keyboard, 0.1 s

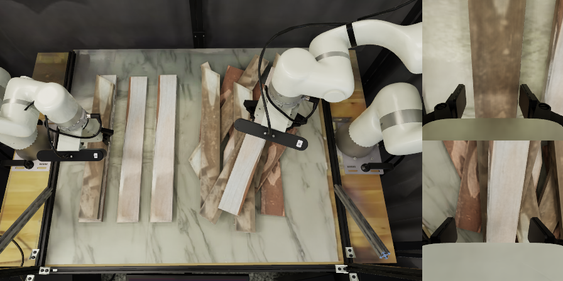R 163 802 345, -1 100 0, -94 -1 33, 88. L -380 910 334, -2 100 0, 100 2 1, 71. Camera 954, -1 94 34, 100 1 0

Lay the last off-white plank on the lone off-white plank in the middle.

R> a4 f12 x1 L> a6 r22 w1 j1 z18
